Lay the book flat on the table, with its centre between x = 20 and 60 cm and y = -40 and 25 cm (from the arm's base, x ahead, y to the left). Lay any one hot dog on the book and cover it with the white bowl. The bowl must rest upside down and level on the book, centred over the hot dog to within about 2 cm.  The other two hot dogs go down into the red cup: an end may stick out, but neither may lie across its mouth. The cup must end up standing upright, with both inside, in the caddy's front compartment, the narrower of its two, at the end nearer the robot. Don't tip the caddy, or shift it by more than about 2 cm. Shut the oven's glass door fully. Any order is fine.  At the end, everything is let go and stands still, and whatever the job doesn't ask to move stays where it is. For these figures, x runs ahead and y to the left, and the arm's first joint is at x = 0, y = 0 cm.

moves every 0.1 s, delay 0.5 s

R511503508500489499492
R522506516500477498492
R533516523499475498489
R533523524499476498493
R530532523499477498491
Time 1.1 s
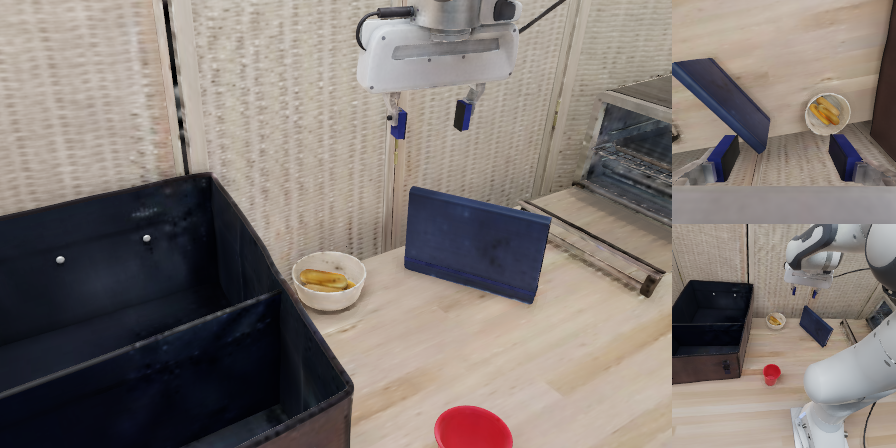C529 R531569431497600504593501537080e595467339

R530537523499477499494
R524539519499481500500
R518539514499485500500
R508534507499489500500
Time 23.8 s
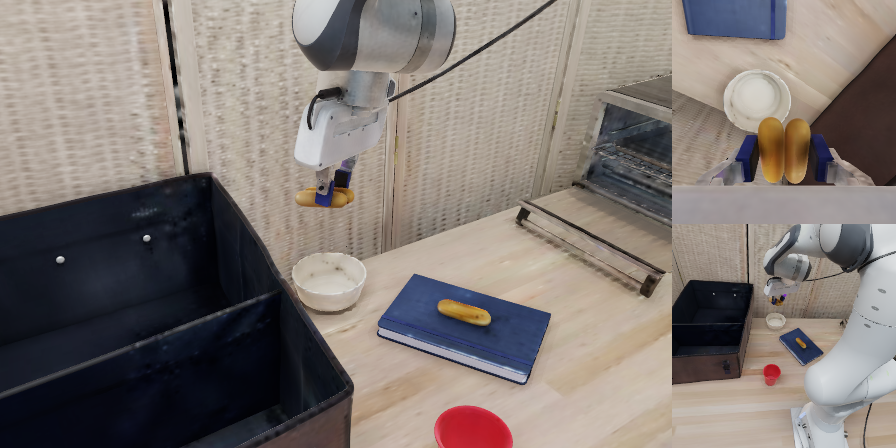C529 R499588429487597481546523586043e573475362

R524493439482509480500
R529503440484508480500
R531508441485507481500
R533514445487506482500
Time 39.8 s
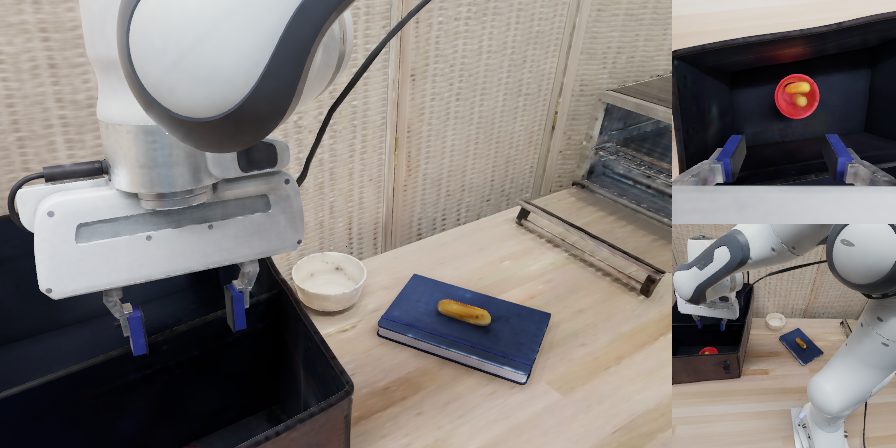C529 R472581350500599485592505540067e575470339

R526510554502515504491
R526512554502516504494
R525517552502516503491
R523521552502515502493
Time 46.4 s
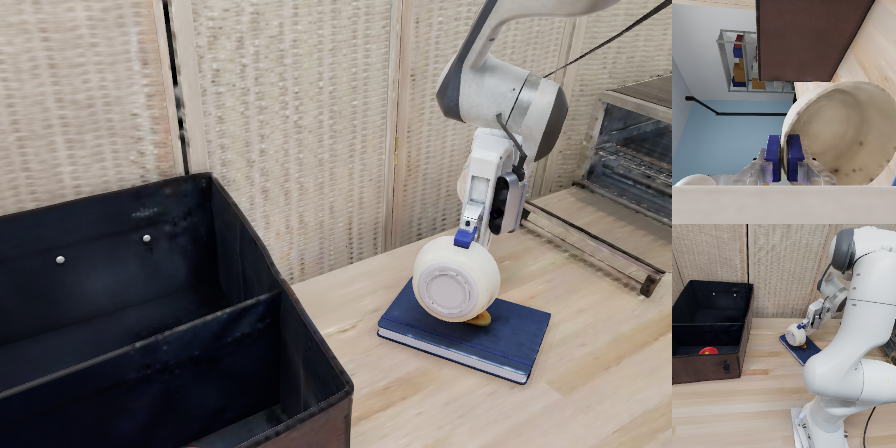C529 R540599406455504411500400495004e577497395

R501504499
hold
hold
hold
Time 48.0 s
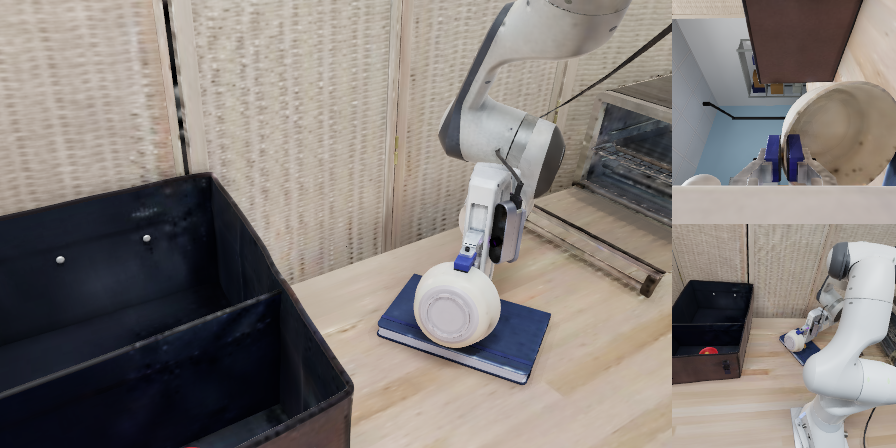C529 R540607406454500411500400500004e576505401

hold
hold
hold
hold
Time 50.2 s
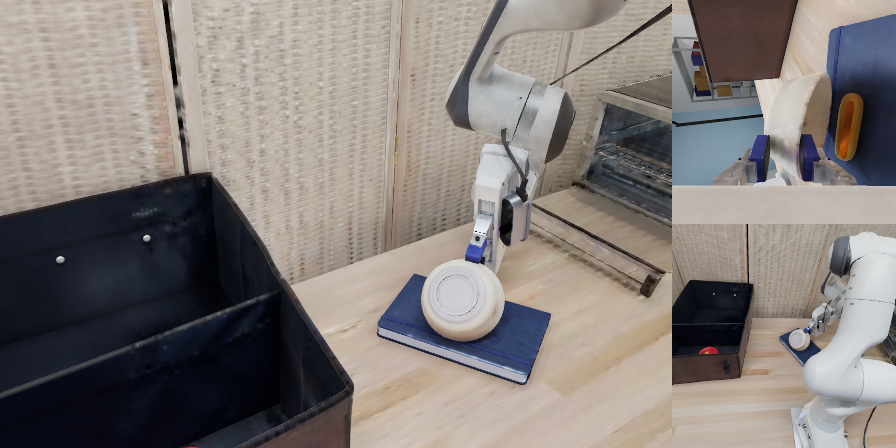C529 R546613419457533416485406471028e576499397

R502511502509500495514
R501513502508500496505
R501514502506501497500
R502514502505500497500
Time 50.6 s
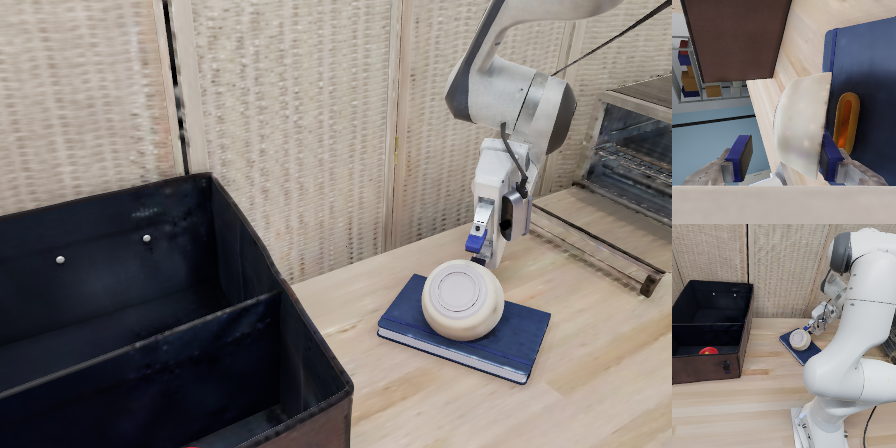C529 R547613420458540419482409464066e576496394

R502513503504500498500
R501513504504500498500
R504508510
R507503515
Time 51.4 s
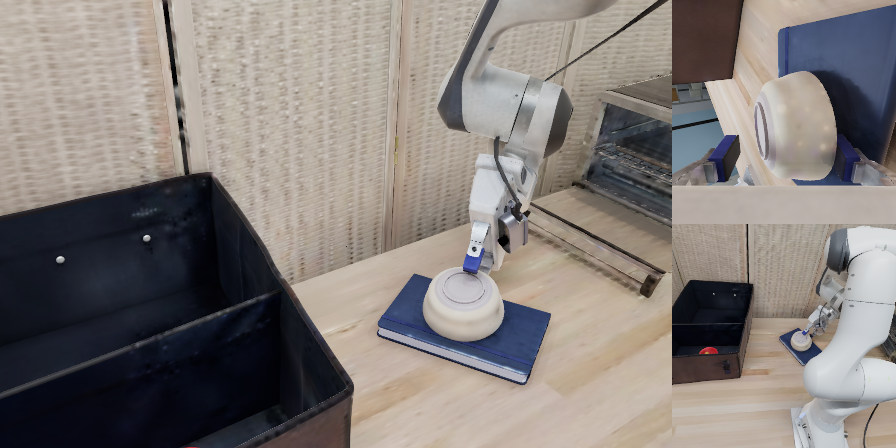C529 R549623423463558427474418448079e574495392

R503479508
R501492502
R500505497
R500503499
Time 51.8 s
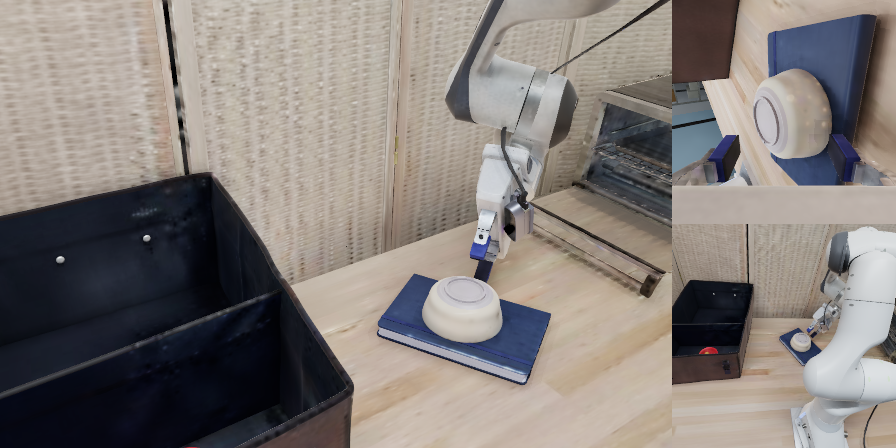C529 R553619431463558427474418449079e575496393

hold
hold
hold
hold
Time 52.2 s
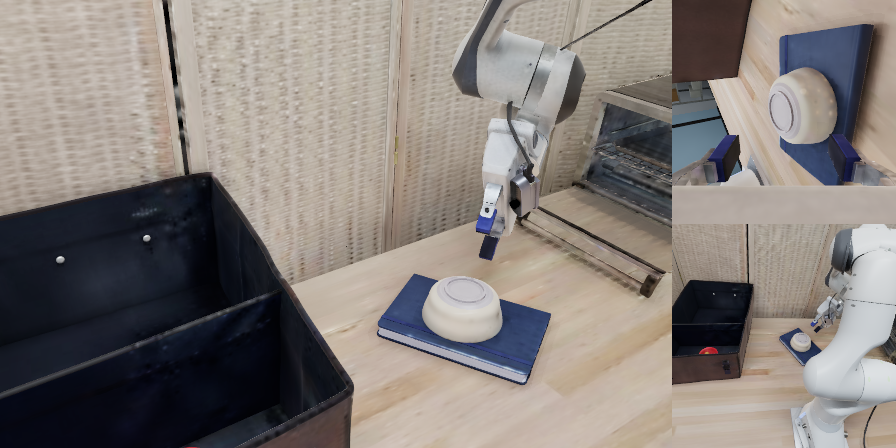C529 R554613433463557427474418449079e577494392

hold
R502499503507491509500
R504498505516482517500
R508497507519478518500
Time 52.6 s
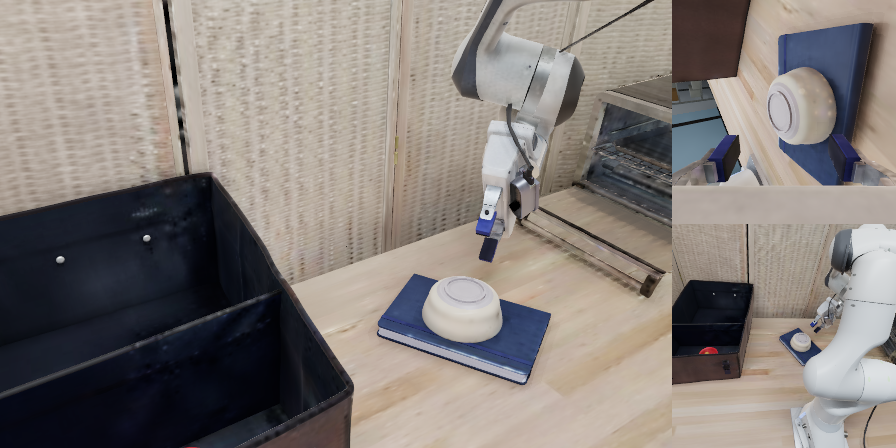C529 R554613433463557427474418449079e577494392

R510496507518477518500
R512499509517476518500
R512501511517476518500
R512501511516475517500
R512500511516475516500
R513501512515474515500
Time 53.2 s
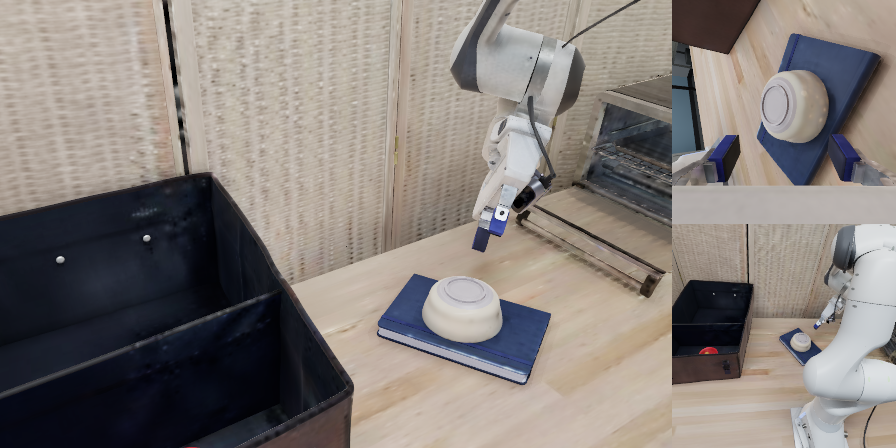C529 R556612436468566432513432428079e578491390

R514502512515473515500
R513502512514472515500
R513502512514472515500
R514502512513472514500
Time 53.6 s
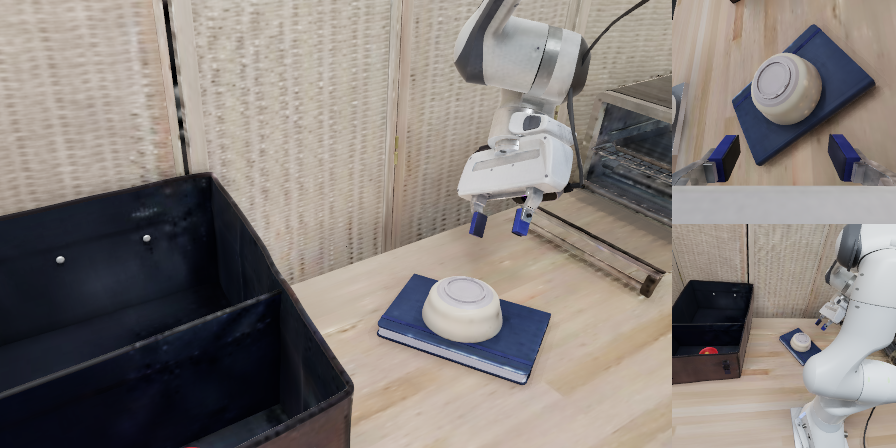C529 R560612440473573438550455426079e581489388

R514502513513471513500
R513503513513471512500
R512503513513470512500
R513503512512470511500
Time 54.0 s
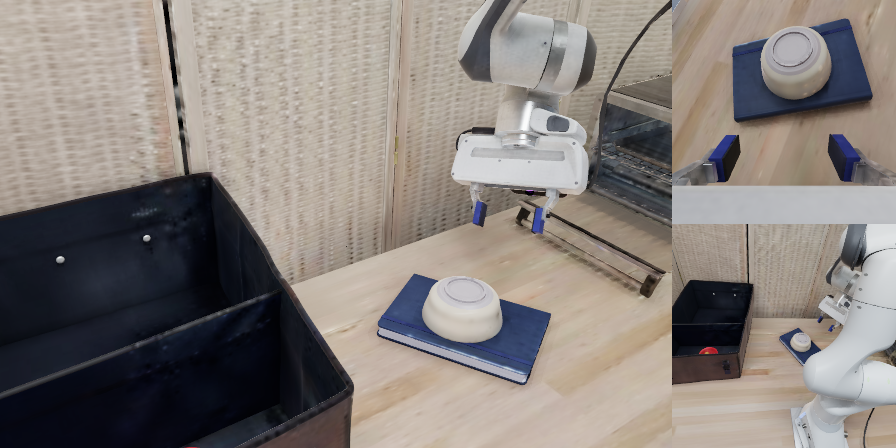C529 R566613447480582446587489451079e583487387

R514503513511470511500
R513504513511469510500
R513504513511468509500
R513505512510468508500
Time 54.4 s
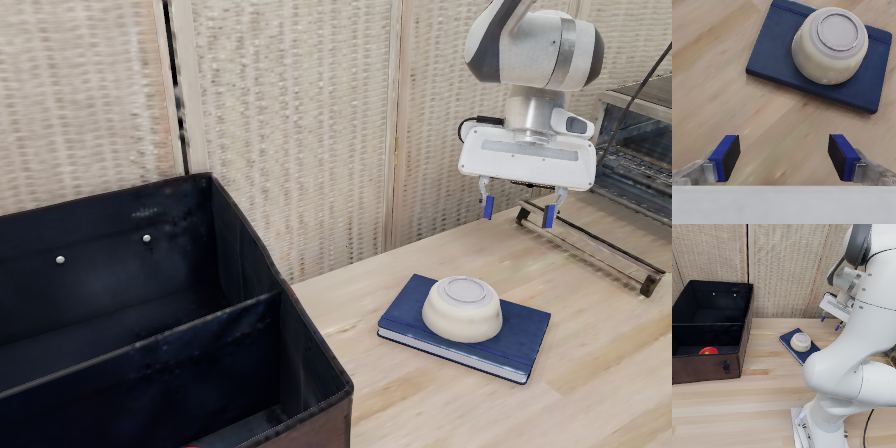C529 R571614452486588454599510487079e585487387

R512505512510469508500
R513506512510468508500
R512506512509467507500
R511507512509467506500
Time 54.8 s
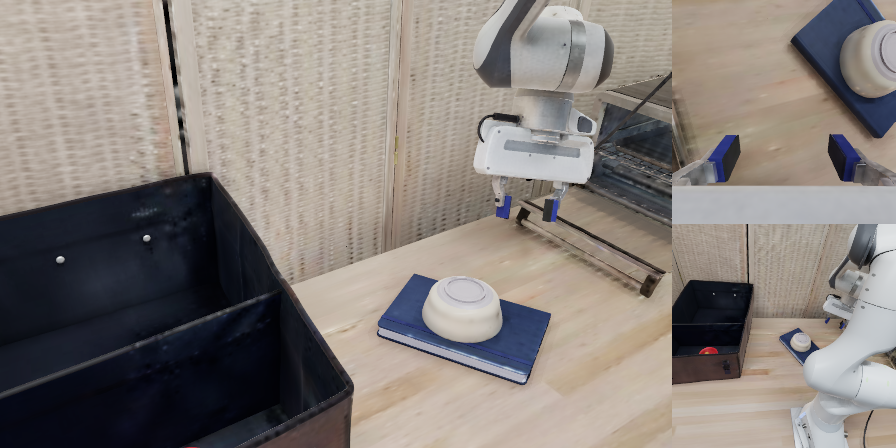C529 R576616457491593464591523535079e588486387

R511507513509468506500
R512509511509468505500
R512509511508467504500
R509510511508467503500
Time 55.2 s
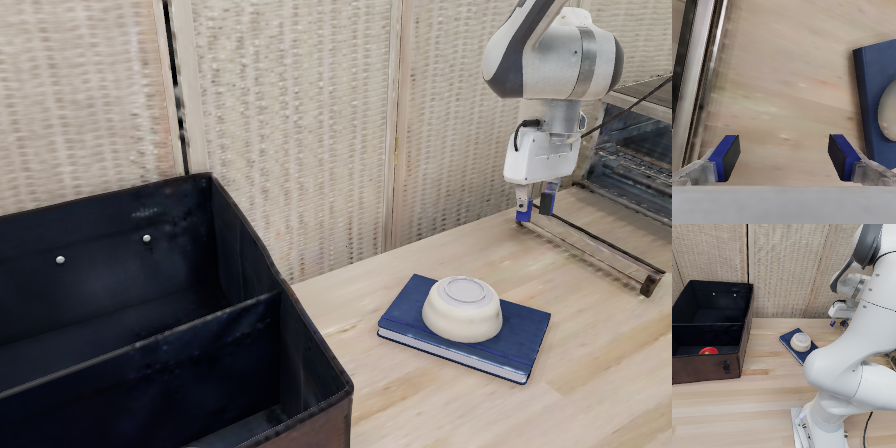C529 R582618462495596474561524576079e590486387

R508512510508467503500
R508514509508466502500
R507516507508466501500
R504518505506475501500
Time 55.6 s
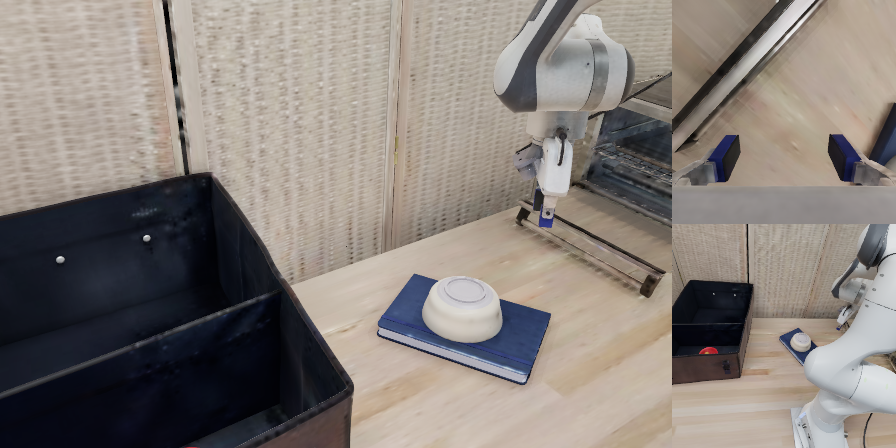C529 R586621467498599484516516597079e593487388

R502520503505484501500
R502521503502492500500
R502522503
R501517503
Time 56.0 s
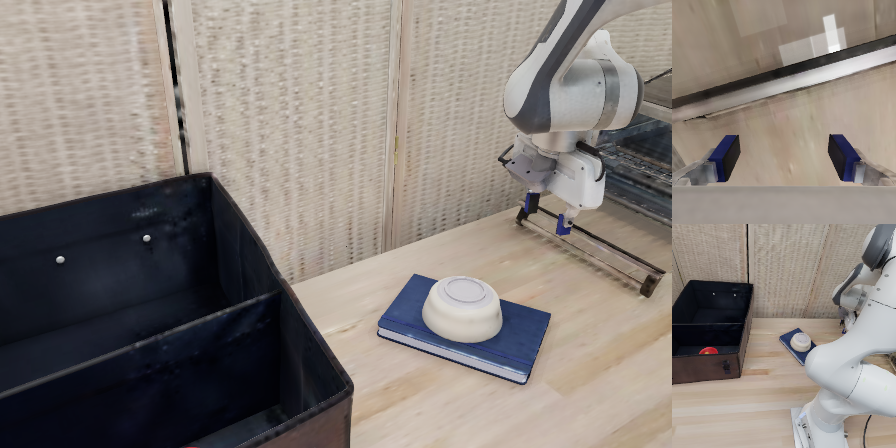C529 R590626471500600495466505594079e597489391

R500511503
R499505501
R499504501
R500503501
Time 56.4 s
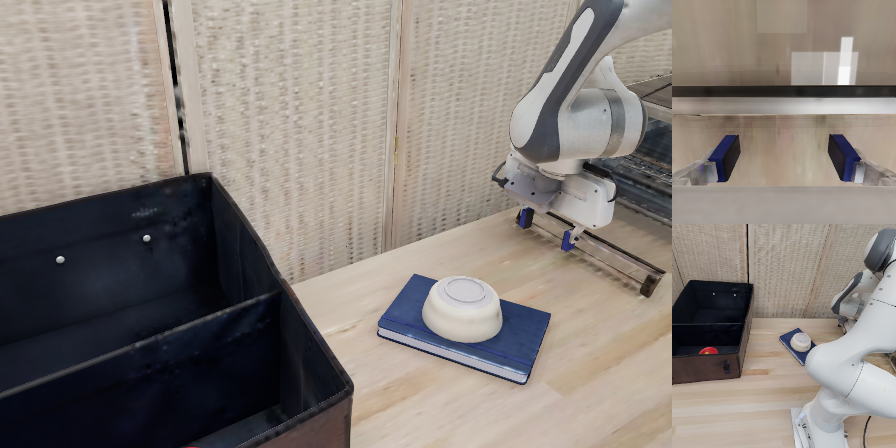C529 R591634472500600499448500585079e599493395

hold
hold
hold
R502501502
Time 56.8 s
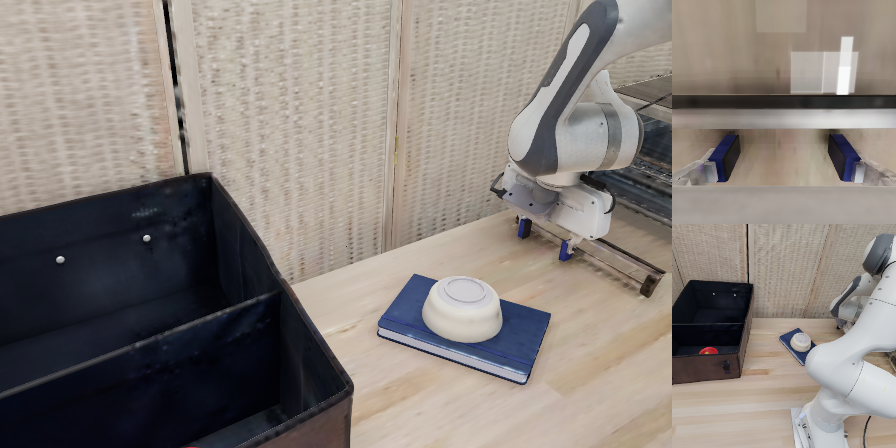C529 R591638473500600499448500585079e599497398

R506501504
R510501506
R511501506
R509501504
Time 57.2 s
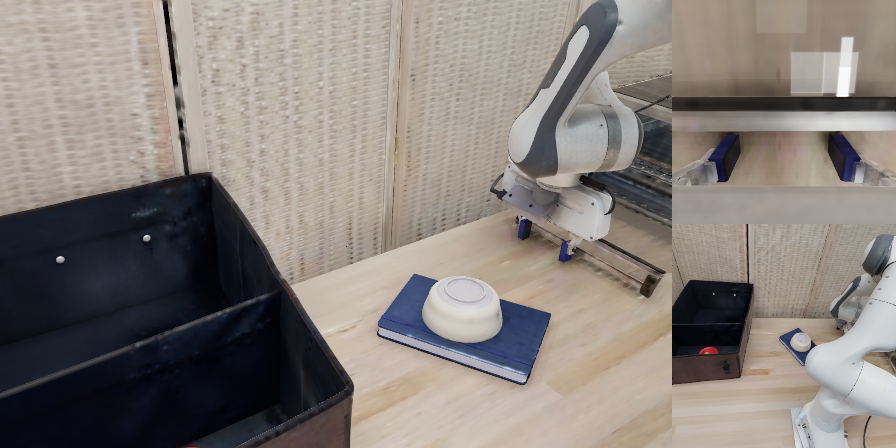C529 R591639473500600500448500585079e599497398

R509501505
R509501505
R508501504
R508501504
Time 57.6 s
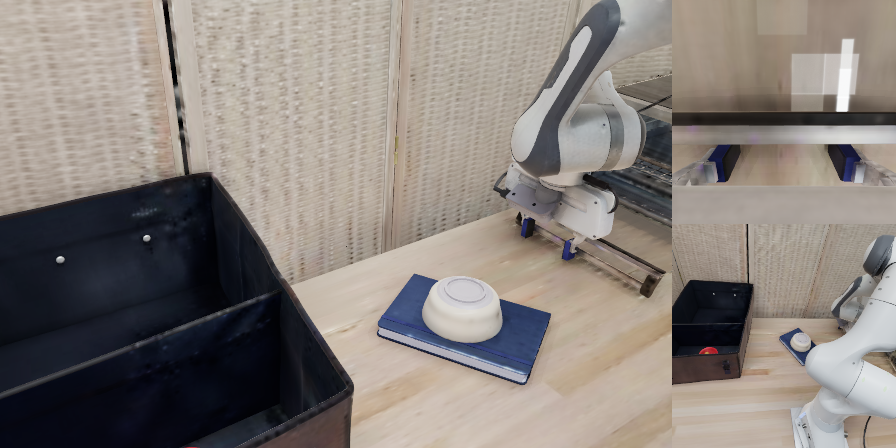C529 R593639474500600500448500585079e600497399

R508501504
R508500504505499494500
R508498504509499488500
R507494504512499483500
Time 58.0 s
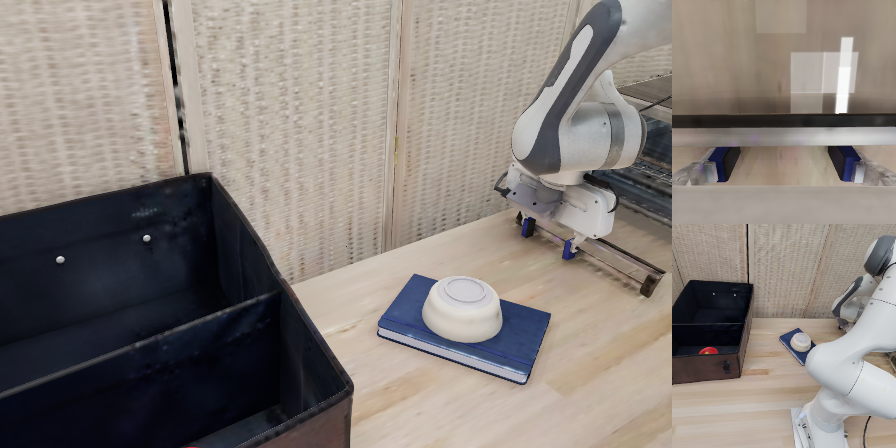C529 R593639474500600499448501585079e600497399

R508491503511500483500
R508487503511500483500
R509484504511500482500
R510483505511500482500
R511482505511500482500
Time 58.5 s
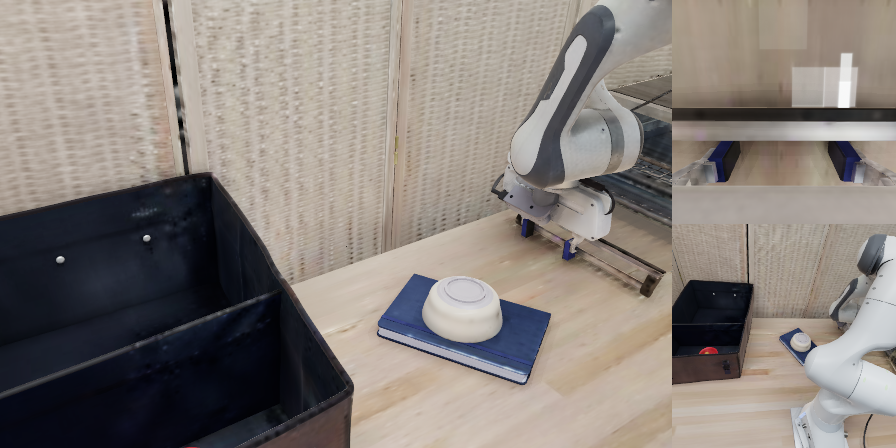C529 R594638475512599508447499585079e591497397

R512479506510500485500
R512476505508500488500
R512473505505500493500
R514471506503500495500
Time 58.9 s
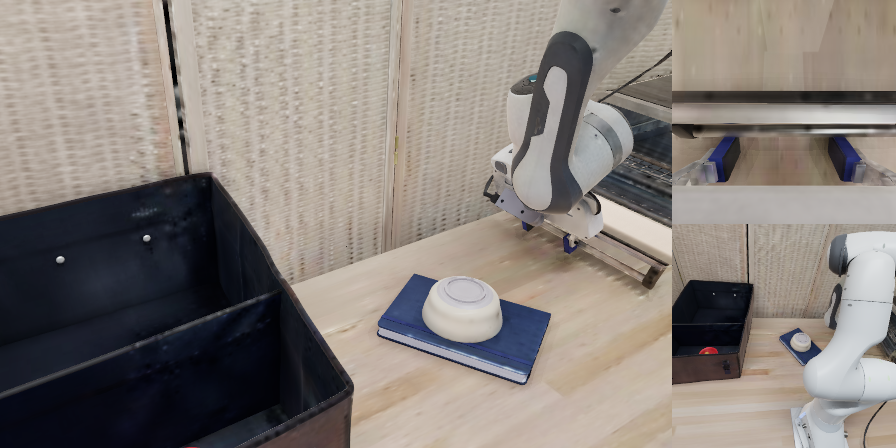C529 R594634475533592520448500585079e573497393

R517469508
R519469509
R522468511
R525467513
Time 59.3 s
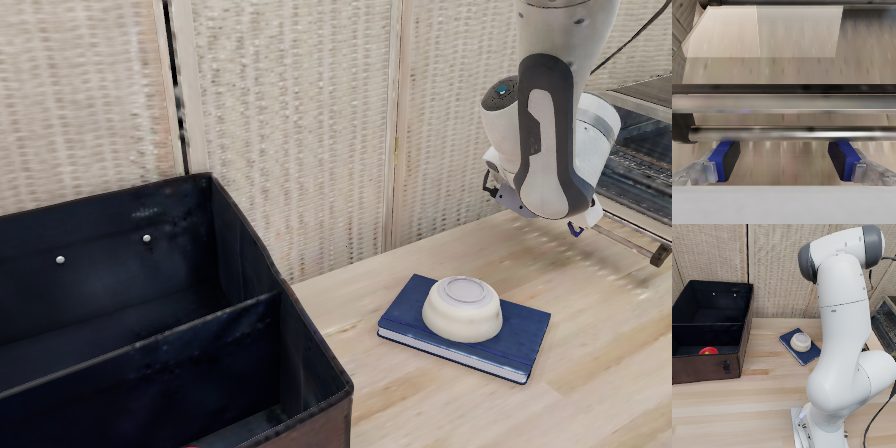C529 R597626477549581531447500585079e557499386

R527467516
R528468517
R530473518
R530477518
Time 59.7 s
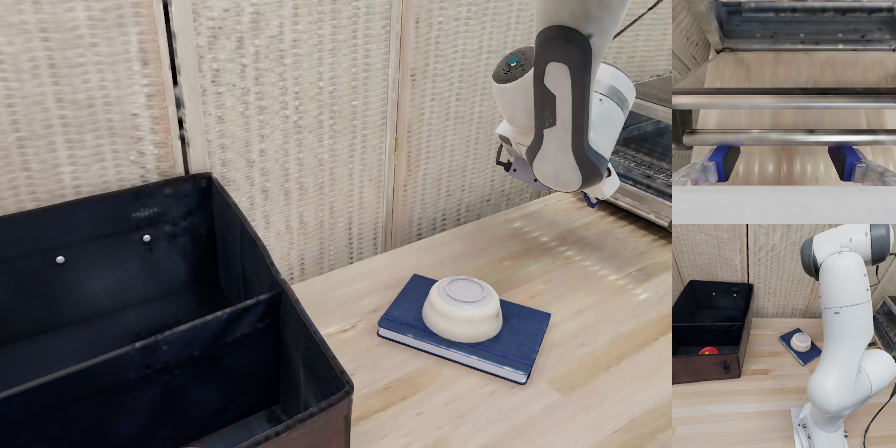C529 R603614481552579533447499585079e560494383

R524486515
R516492510
R510496507
R510497506
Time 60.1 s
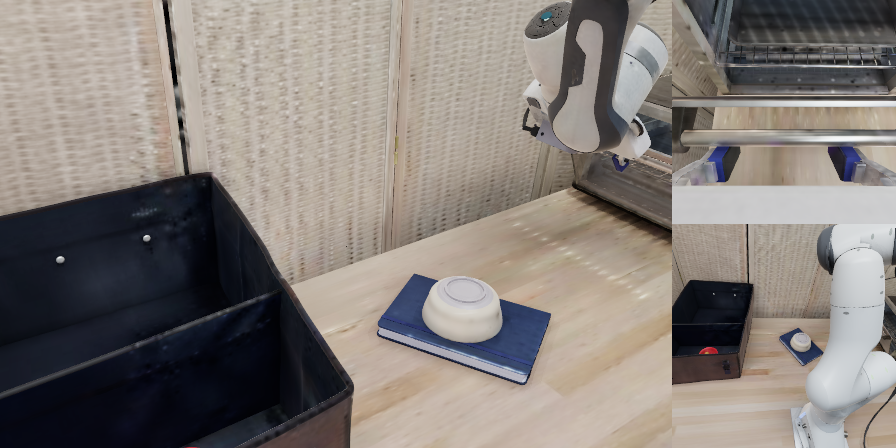C529 R615600487552579533447499585079e570488382

R509498505
R508499504
R508499506
R511498507
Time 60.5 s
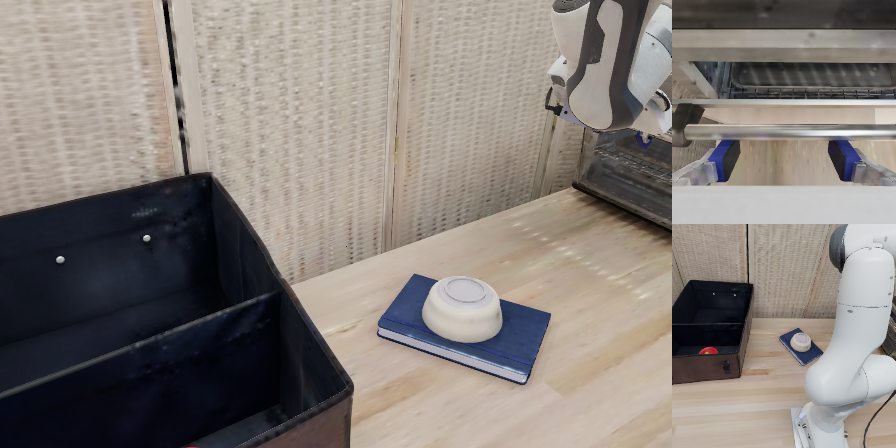C529 R624595493552579533447500585079e576487384

R511498507
R508499505
R506498504
R507497504
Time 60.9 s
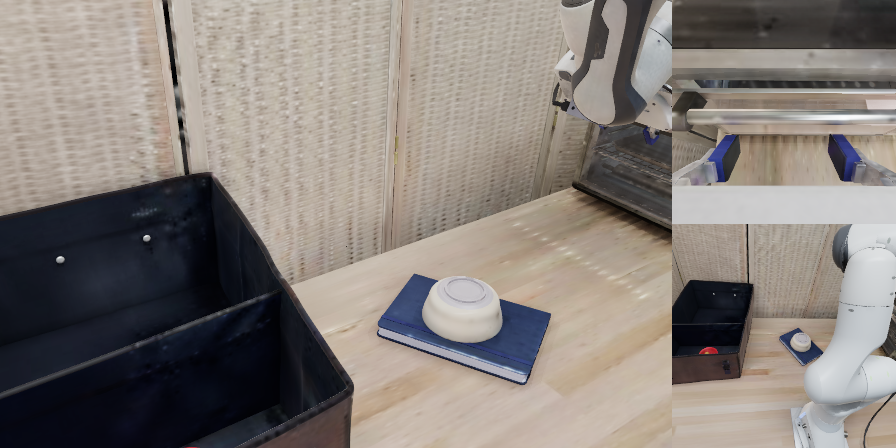C529 R628593495552579533447500585079e578487385

R506497503
R507496504
R500500500
hold
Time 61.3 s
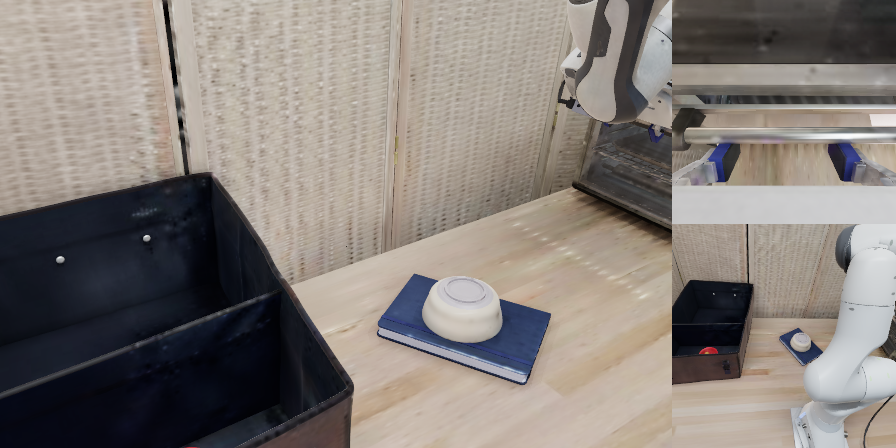C529 R630594497552579532448500585079e580488387

hold
hold
hold
hold
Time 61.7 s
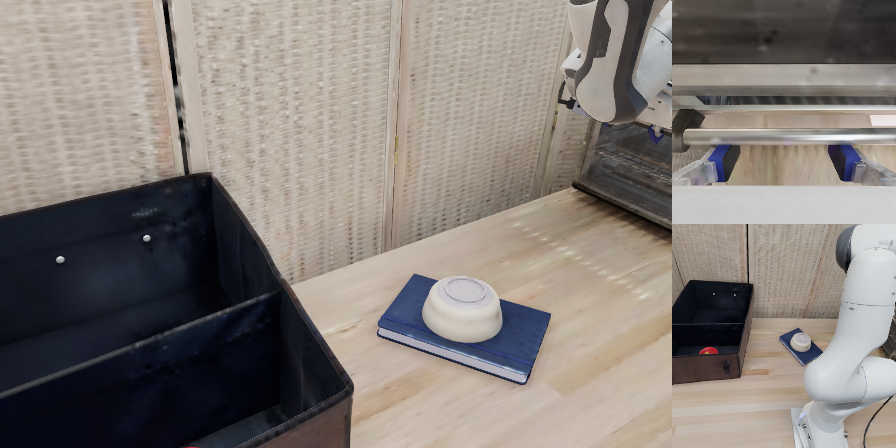C529 R630594497552579532448500585079e580488387

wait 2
R490500494
R480500489
R463500483
R457499482
R454499483
R455499483
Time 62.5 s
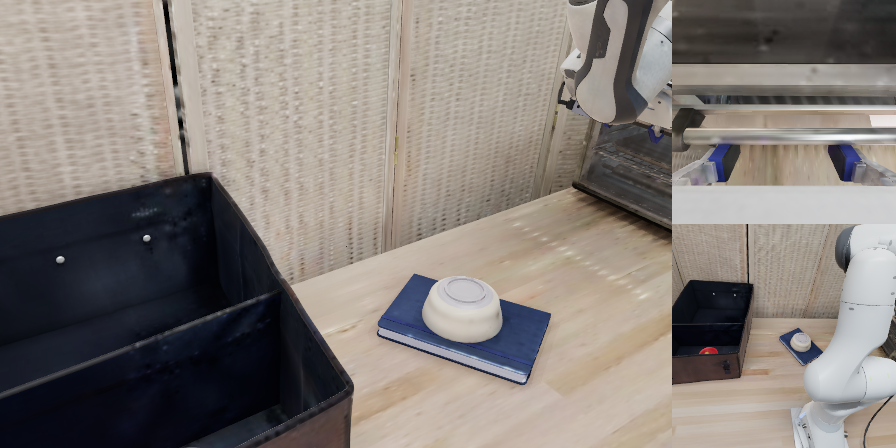C529 R630594497552579532447500585079e579488386

R455499484
R455499483
R474499490
R493500496
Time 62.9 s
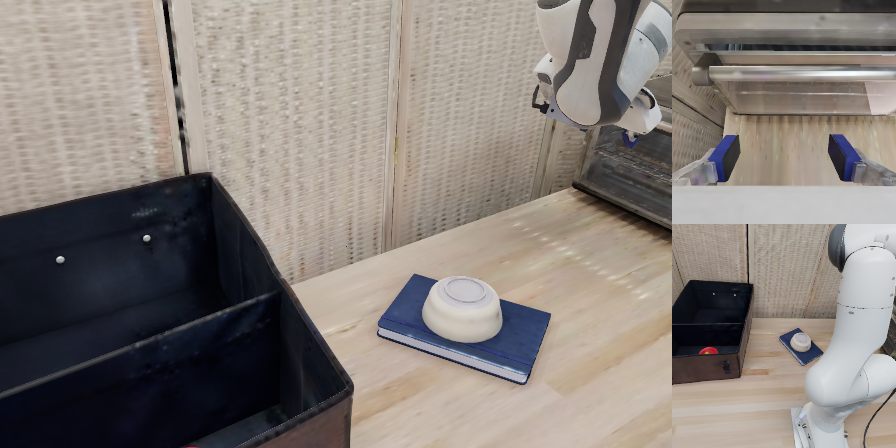C529 R613594491552579533447500585079e574485380

R506500501
hold
R497500499
hold
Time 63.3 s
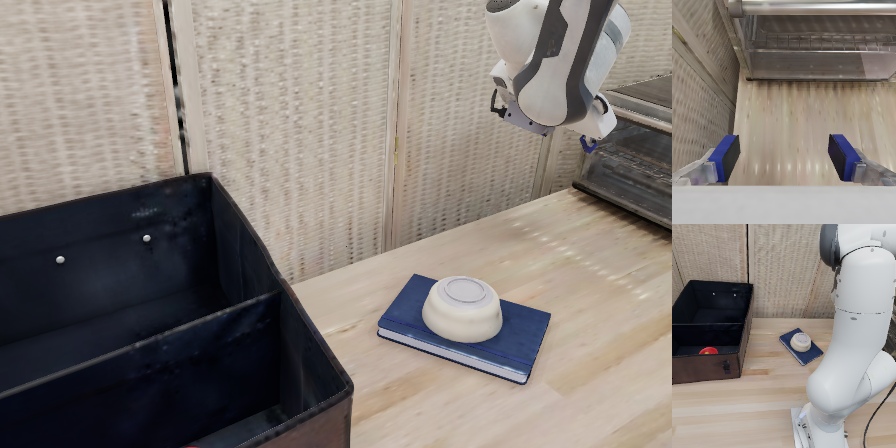C529 R597594486552579533447500585079e571482375

hold
hold
hold
hold
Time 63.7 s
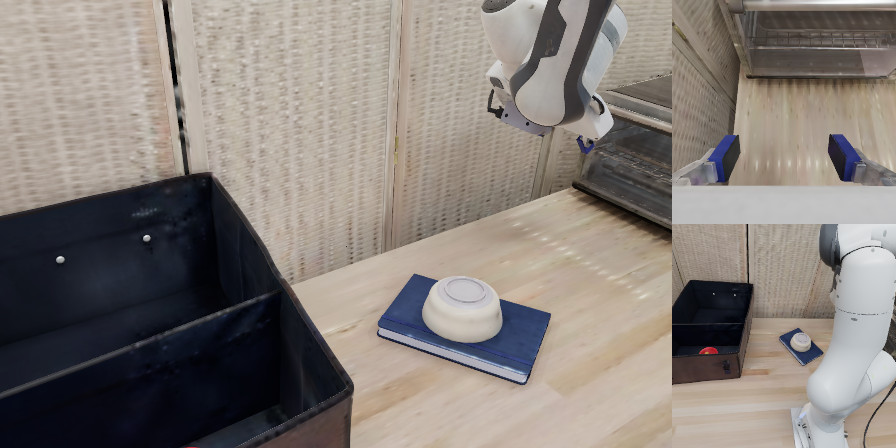C529 R597594485552579533447500585079e571482374

hold
hold
hold
hold
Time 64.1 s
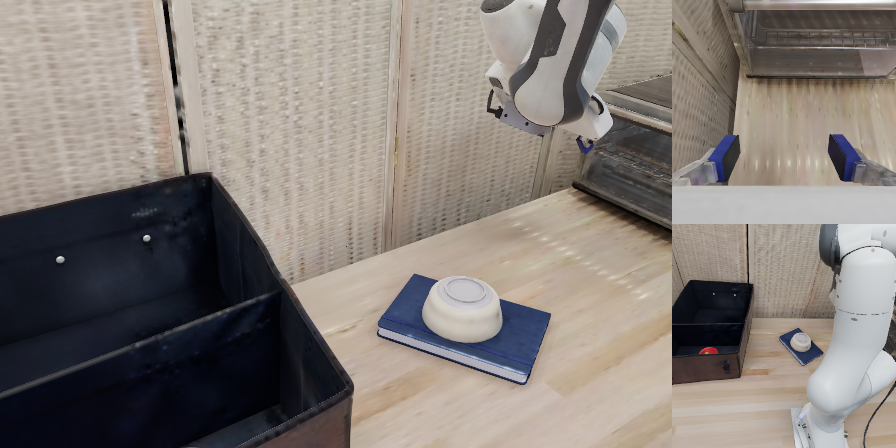C529 R597594485552579532447500585079e571482374

hold
hold
hold
hold
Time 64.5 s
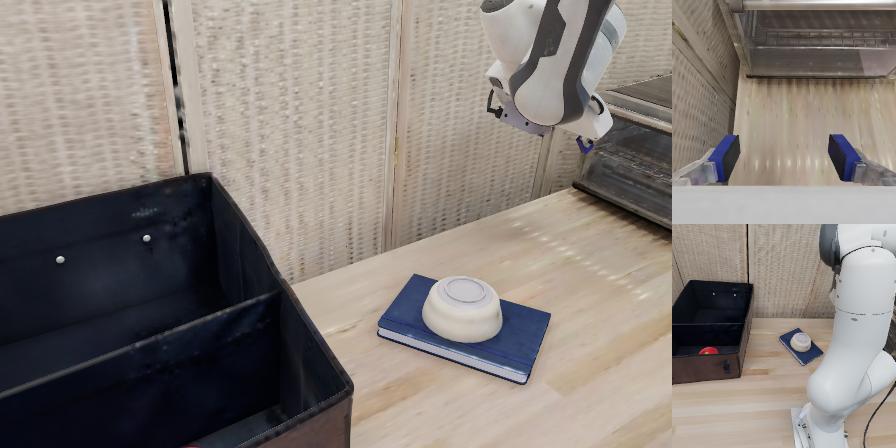C529 R597594485552579532447500585079e571482374

hold
hold
hold
hold
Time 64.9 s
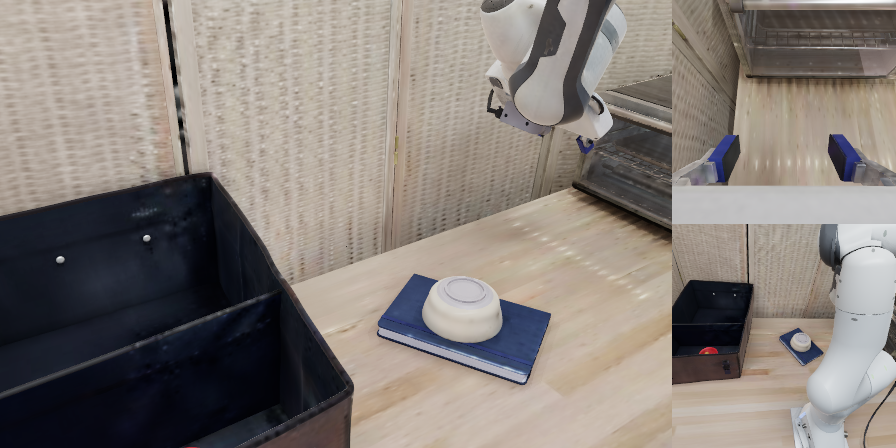C529 R597594485552579532447500585079e571482374

done
